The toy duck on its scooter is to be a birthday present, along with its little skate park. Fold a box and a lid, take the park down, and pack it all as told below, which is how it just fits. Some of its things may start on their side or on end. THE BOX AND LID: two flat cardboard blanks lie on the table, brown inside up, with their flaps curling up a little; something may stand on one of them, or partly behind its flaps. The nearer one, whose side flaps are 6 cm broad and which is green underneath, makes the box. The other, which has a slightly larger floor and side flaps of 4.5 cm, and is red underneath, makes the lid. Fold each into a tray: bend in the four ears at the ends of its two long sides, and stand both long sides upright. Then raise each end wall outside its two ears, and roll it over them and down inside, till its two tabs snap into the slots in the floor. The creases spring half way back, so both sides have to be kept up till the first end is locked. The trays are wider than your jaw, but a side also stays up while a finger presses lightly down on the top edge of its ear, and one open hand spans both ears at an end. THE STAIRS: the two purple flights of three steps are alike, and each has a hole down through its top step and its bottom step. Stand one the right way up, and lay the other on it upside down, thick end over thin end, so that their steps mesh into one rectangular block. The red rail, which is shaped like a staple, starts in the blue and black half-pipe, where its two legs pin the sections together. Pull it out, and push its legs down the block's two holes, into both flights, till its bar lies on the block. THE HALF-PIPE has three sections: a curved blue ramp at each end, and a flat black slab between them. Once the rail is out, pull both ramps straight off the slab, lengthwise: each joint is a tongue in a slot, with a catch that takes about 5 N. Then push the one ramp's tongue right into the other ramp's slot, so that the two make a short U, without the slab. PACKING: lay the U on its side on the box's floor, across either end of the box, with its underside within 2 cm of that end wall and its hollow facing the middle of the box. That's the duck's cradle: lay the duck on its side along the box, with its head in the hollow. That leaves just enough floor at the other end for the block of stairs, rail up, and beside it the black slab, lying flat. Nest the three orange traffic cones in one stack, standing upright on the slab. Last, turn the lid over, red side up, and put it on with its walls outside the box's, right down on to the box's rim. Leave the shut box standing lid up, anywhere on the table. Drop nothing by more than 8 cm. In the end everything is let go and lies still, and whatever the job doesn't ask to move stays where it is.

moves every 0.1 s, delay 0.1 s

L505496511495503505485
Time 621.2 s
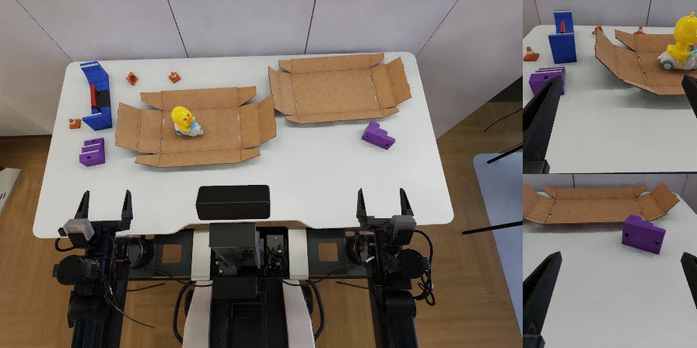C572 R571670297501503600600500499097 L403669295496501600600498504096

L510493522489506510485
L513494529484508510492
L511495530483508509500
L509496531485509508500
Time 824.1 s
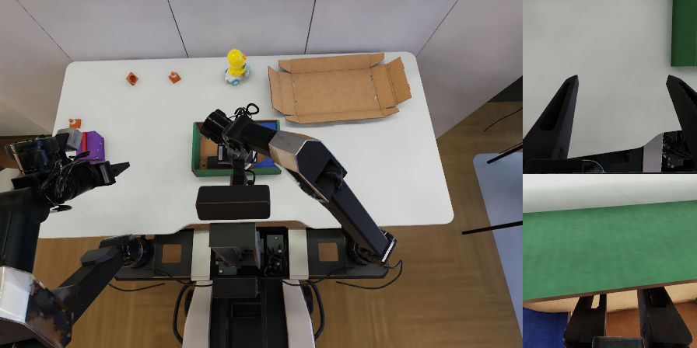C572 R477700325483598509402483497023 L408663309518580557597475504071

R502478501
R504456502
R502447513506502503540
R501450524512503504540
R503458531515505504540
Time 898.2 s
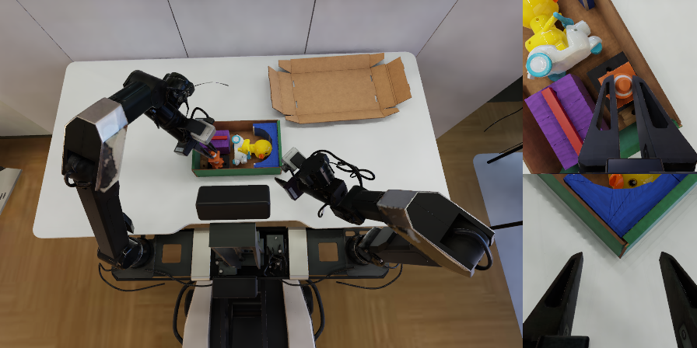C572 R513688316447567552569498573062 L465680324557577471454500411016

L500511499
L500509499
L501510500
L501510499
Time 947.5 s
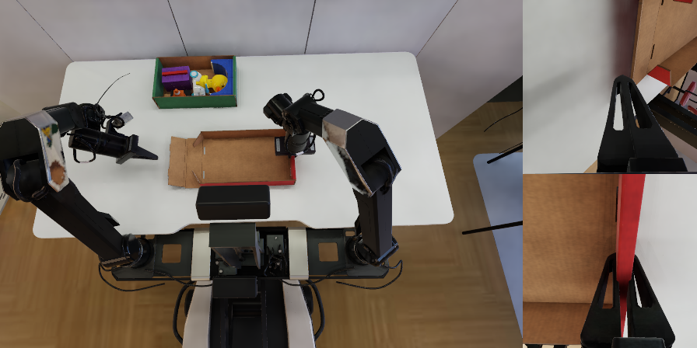C572 R520699330501600501600499505008 L421692326571570502570429504000

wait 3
L508509500
L515519500
L519522497
L517521496500500499500
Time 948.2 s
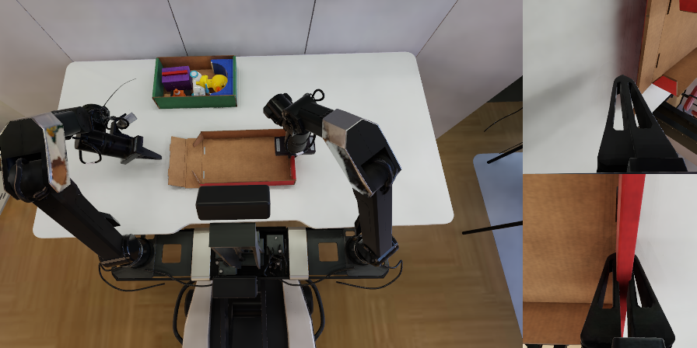C572 R520699330501600501600499505008 L424696327570571504571430503000

L513515497
L509510497
L508499498
L510490498
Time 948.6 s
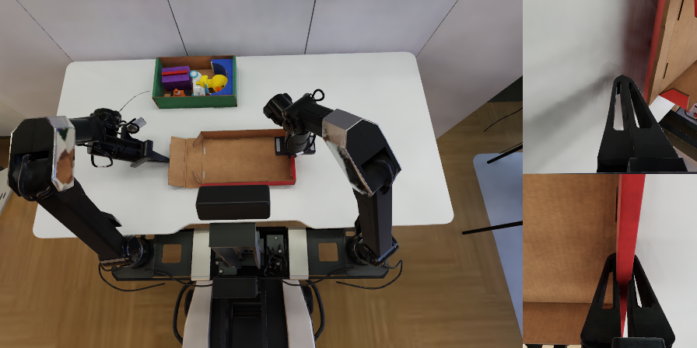C572 R520699330501600501600499505008 L428701327571571505571429502000

L511479499499501499514
L512471500500501499506
L514472501501501496511
L517476501502501493508
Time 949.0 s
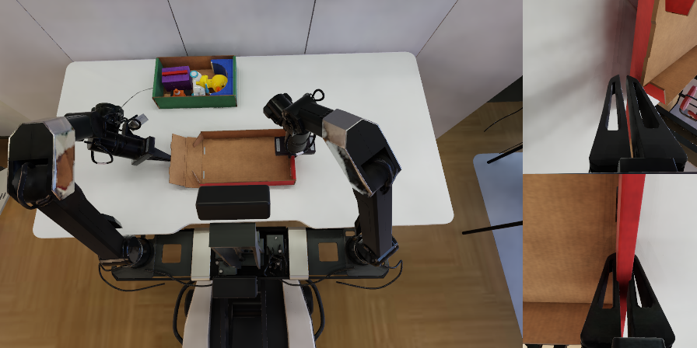C572 R520699330501600501600499505008 L432694326571570503570429504007

L519487500501500493521
L521494500500500493515
L522501499500501492521
L522506498500501492515
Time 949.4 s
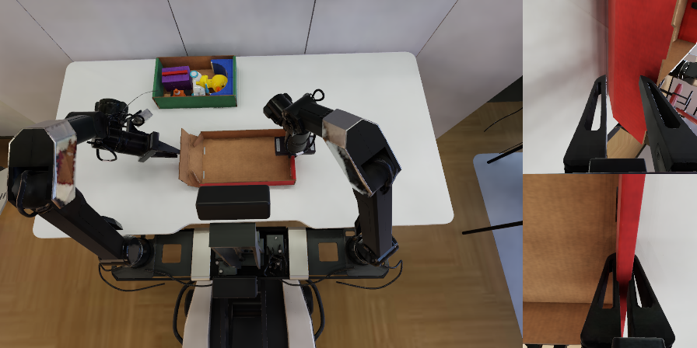C572 R520699330501600501600499505008 L439689327578563505563422503031

L524508497499501495514
L527508497499502497507
L529506497500502502494
L528504496499502506491
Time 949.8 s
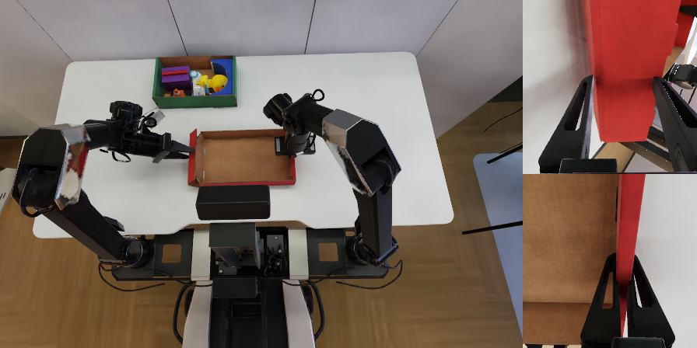C572 R520699330501600501600499505008 L448691328581559506559419503046

L519501496500502507492
L510499497500502506500
L506499498500502511500
L506499499500502515500
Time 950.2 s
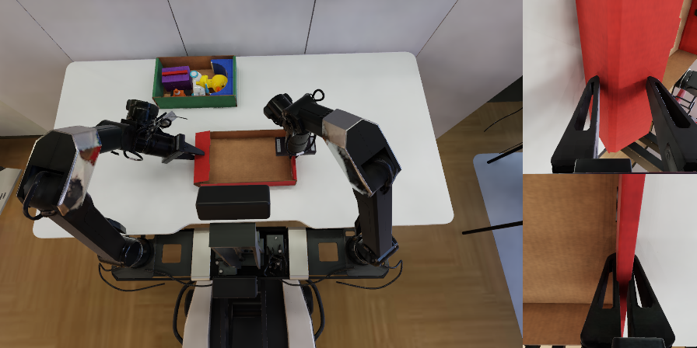C572 R521699330502600500600498505008 L453693328573568504568427504037

L507498499500501517500
L506499498499501517500
L506499498500502517500
L506500499499502517500
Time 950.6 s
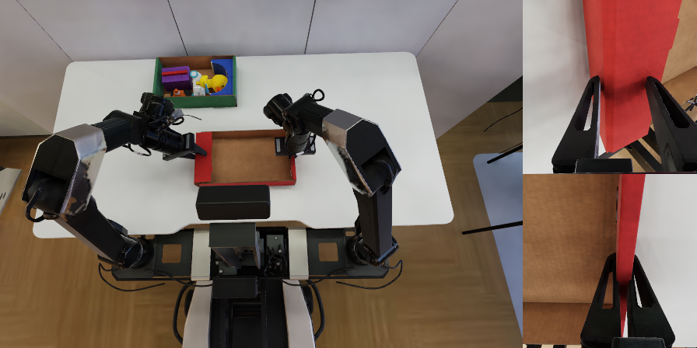C572 R520699330501600500600499505008 L453692328554584504584446504037

L506502499499501517500
L506503499499501518500
L506504498499501518500
L506504499498501518500
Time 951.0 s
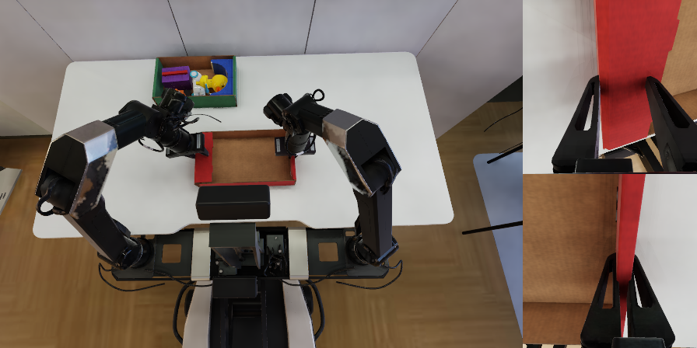C572 R520699330501600500600499505008 L453692328531595503595469505037

L504508499498502518495
L504511499498502518495
L502514498498501512491
L501516498498501506493
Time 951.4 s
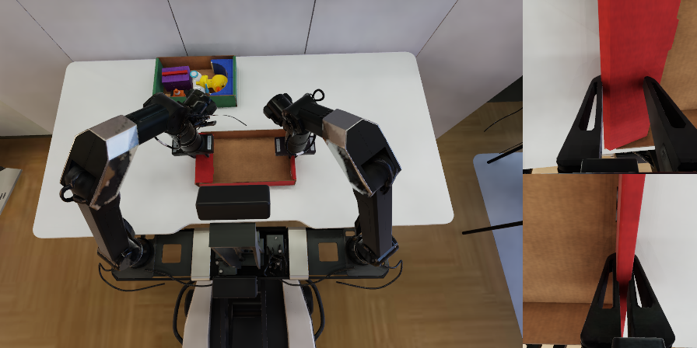C572 R520699330501600500600499505008 L453694328507600502600493505032

L498515498498500503495
L497513498498500503500
L495512497498500504500
L495511498499500504500
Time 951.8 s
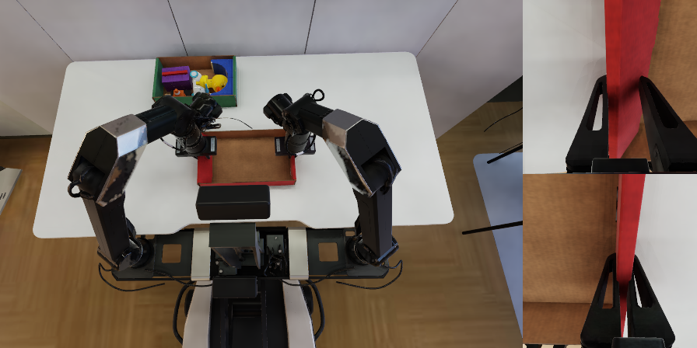C572 R520699330501600501600499505008 L453697328504600502600496504026

L496508497498500503474
L496505497498500502474
L498504497498500501488
L498503497498500500492
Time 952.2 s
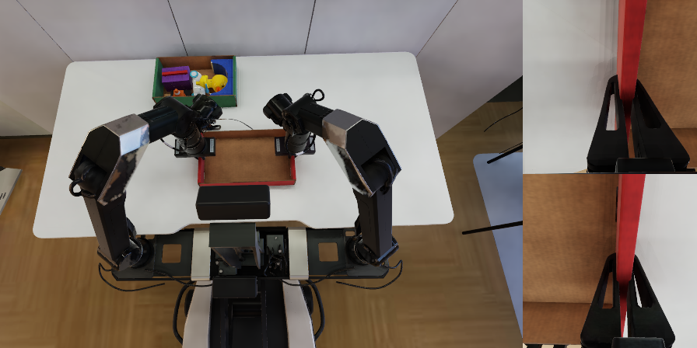C572 R520699330501600501600499505008 L452698328501600502600499505009

L498503497498500501492
L499503496498501501492
L500502497
L499501497
L499502497
L499502497
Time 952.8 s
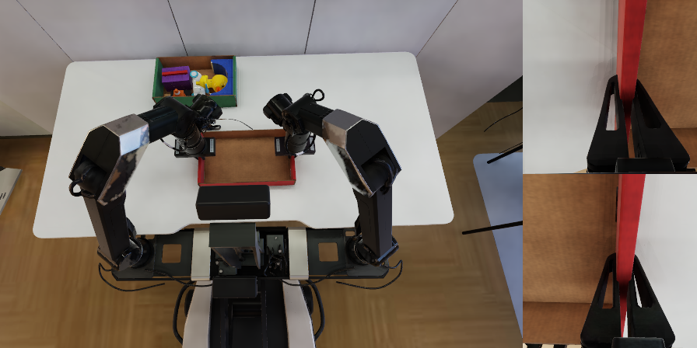C572 R520699330501600501600499505008 L452698328501600502600499505009

L499502496
L499502496
L500502497
L499502498
L499502498
L499501498
R500500500500500500521 L499501498
R500500501500500500521 L499501498
R500500500500500500515
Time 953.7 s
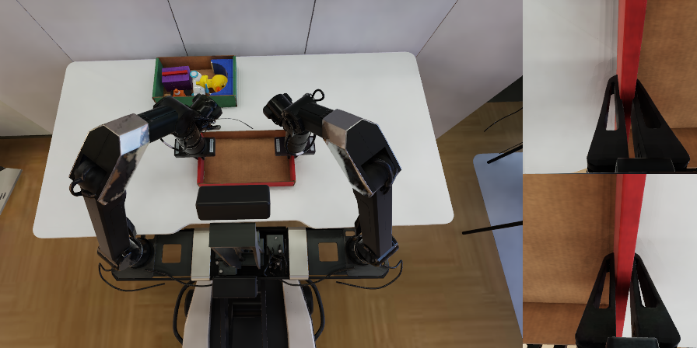C572 R520699330501600500600499505019 L452698328501600501600499504009

hold
hold
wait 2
R500485500
R500470500
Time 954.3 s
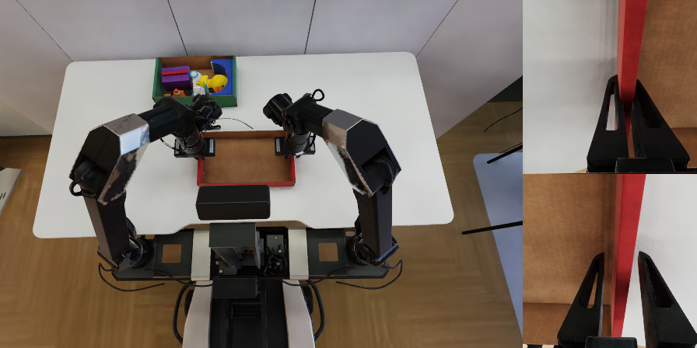C572 R520698330501600500600499505028 L452698328501600501600499504009

R498461502
R507462505503498504540
R516466507505496506540
R514479505503499504533
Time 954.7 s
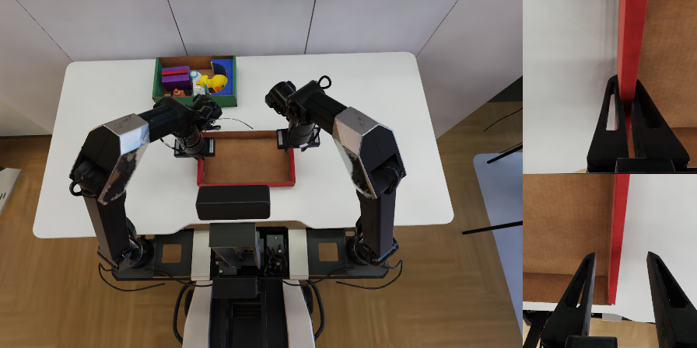C572 R522685330499600502600501508051 L452698328501600501600499504009

R504486504505495507514
R497489504508490511505
R498486505510490512500
R498484504510490513500
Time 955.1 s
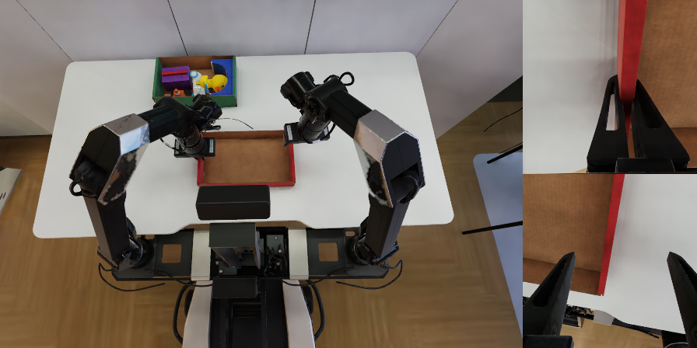C572 R523679333487599509598511518075 L452698328501600501600499504009

R497486504510489513500 L497487503505500499492
R498487504510489512500 L494473507509500499492
R497487504510490512500 L493467512516500498492
R497487504509490513500 L496467519523500495492
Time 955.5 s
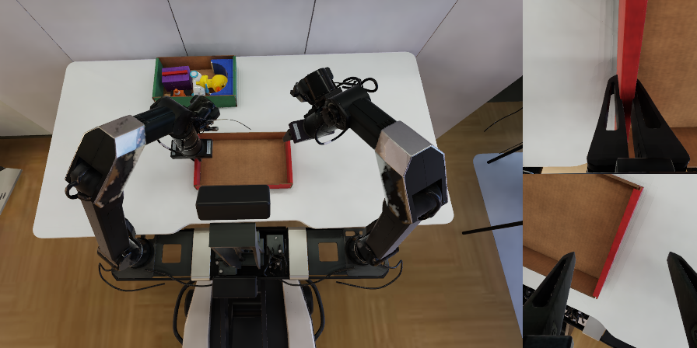C572 R521673335467592519590525537075 L449696327498600503600501504009

R497488504509489513500 L496469519526501494492
R498488505509490512500 L494469517525501495492
R497488504509490512500 L494469517525501494492
R497487504510490512500 L494468518525501494492
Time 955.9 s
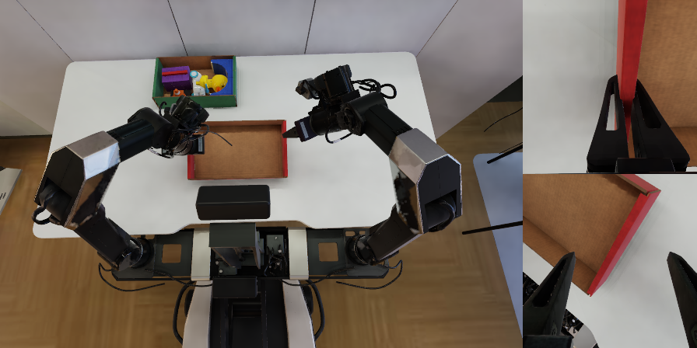C572 R518668337447582523577534554075 L446688332501595530600498503009

R497487504510490512500 L493468517525501495492
R497488504509489513500 L493468518525500495492
R497488505509489513500 L493468517525500494492
R498489505509490512500 L493467516525500494492
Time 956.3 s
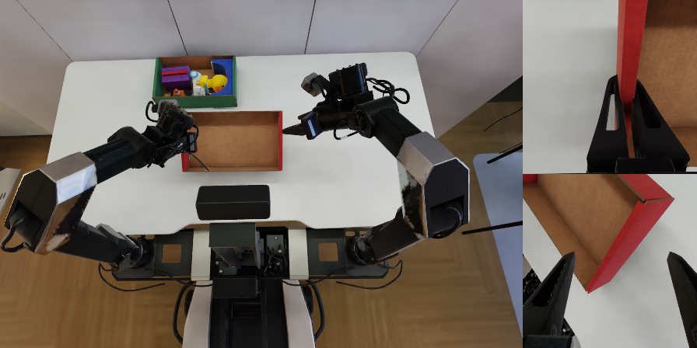C572 R516662339429567523559539571075 L442681337504584555600496500009

R497488505509490512500 L491466516525500495492
R497488505509489512500 L491466516525500495492
R497489505509489512500 L490466516524499494492
R497491506509490512500 L490466515524499494492
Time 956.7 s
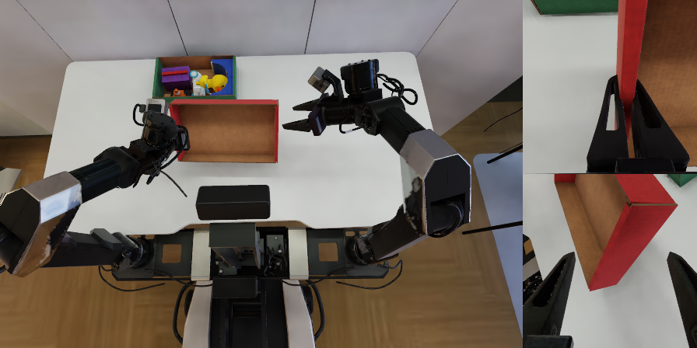C572 R514656340415549518539537584075 L439673341507566575600494496009

R497490505509490512500 L489465515525499495492
R497490505509489512500 L489466514525499495492
R496489505509489512500 L488466513524499495492
R496490506509489512500 L487467513524499495492
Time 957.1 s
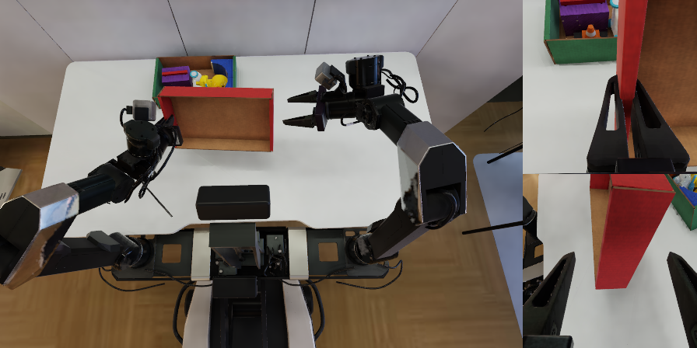C572 R512651341405531508518530593075 L436665346510542590599492493009

R498493505506494507500 L491474508516498495492
R501499504 L495483504508498497492
L499487503505499498492
L499485503505499498492
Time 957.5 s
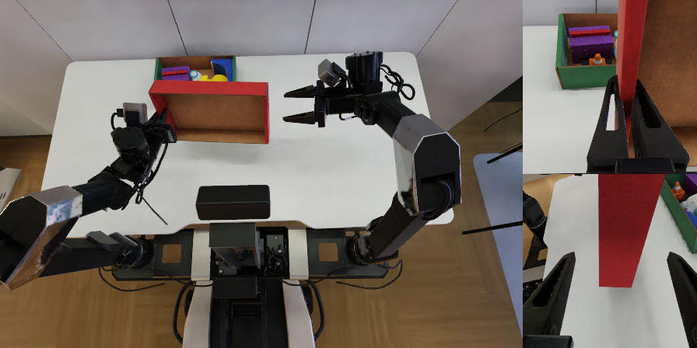C572 R511649343403523503509526596075 L433661348511529595599492492009

L499485503505499498492
L499485503505499498492
L499488503504499498492
L499492501
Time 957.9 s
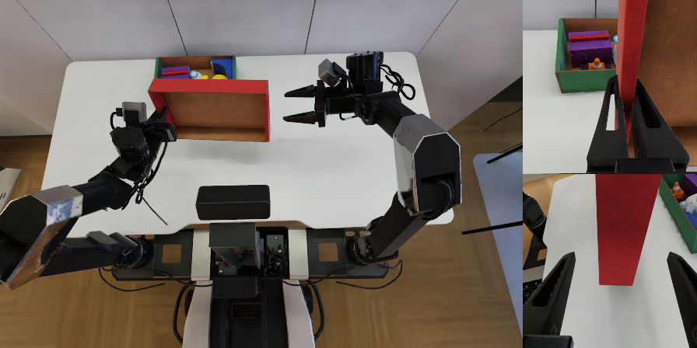C572 R511649343403523503509526596075 L433660348511527596599491492009

L499495500
L500496500
hold
hold
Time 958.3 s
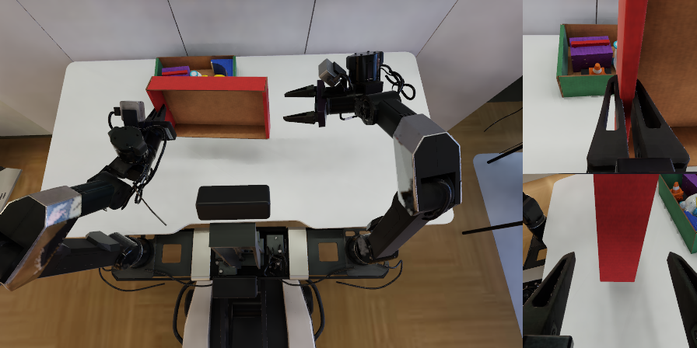C572 R511649343403523503509526596075 L433658349510525596599490492009

hold
hold
R492504500
R485509500499499501500
R481512498
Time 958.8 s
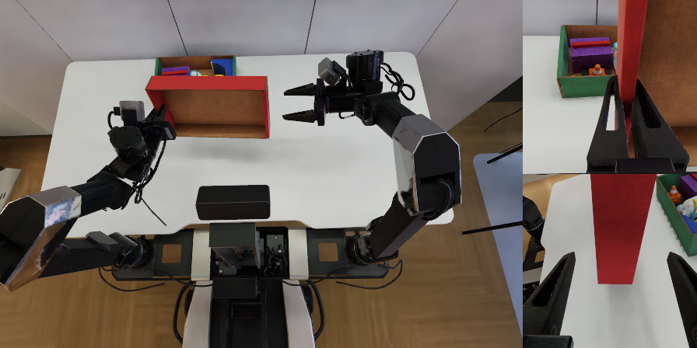C572 R510649344402522504509525596075 L433658349510525596599490492009

R483511499
R486509499
R492506498
R493505498
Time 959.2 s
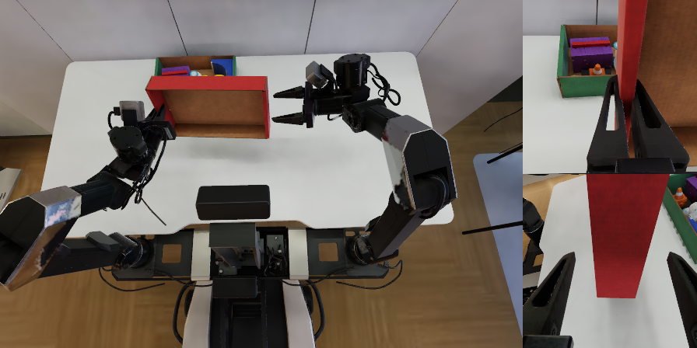C572 R504651343402521503508525596075 L433658349510525596599490492009

R492505499499500500500
R490505499
R491506499
R491505499498499500500
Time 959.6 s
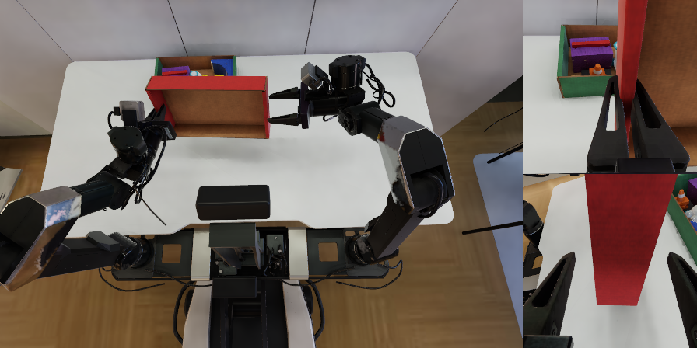C572 R502652343402521503508525596075 L433658349510525596599490492009

R492504499
R495504499499500500460
R498504499499500500460
R499503499499500499460
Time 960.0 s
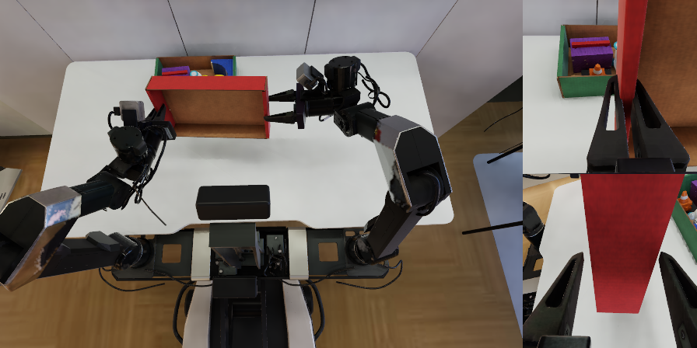C572 R500652343402520502507526596055 L433658349510525596599490492009

R499503499499500499460
R499503499499500499460
R499502499499500500460
R499502499
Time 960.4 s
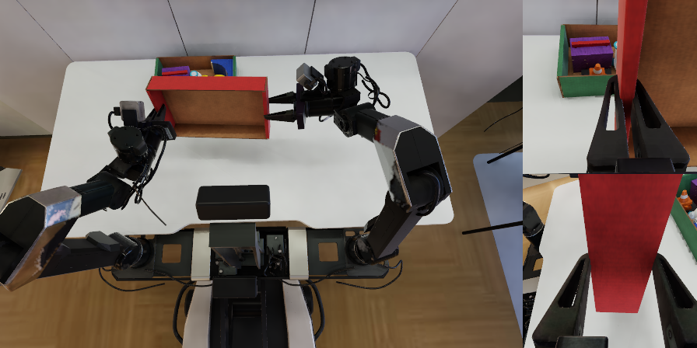C572 R500653343402520502507526596048 L433658349510526596599490492009

R499502499
R499502499
hold
L500500500500500500520
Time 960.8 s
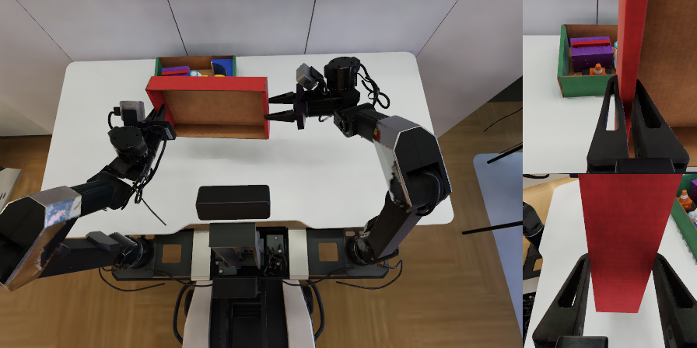C572 R500653343402520502507526596048 L433658349510526596599491492009

L500500500500500500520
L500500500500500500514
R501498501 L500502500
R501497501 L500502500
